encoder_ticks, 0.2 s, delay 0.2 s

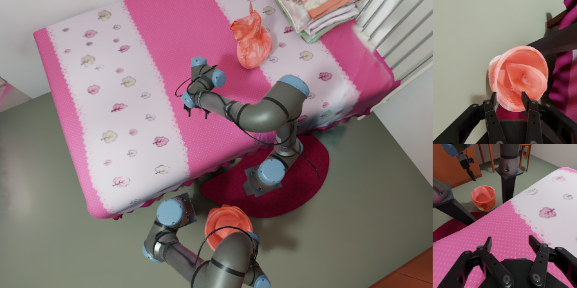R joints -62 -110 -101 -81 118 -129, 430 -27 116, -52 28 -80, 48 88 -1, 88. L joints -223 -132 -122 -33 101 -232, -338 6 -171, 35 10 -93, 92 12 36, 60. Camera -89 64 1296, 27 -11 -96, -36 -93 0
1343,800,894,1129,3393,579,88,-486,541,662,1676,3201,-597,60

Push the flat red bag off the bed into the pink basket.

done
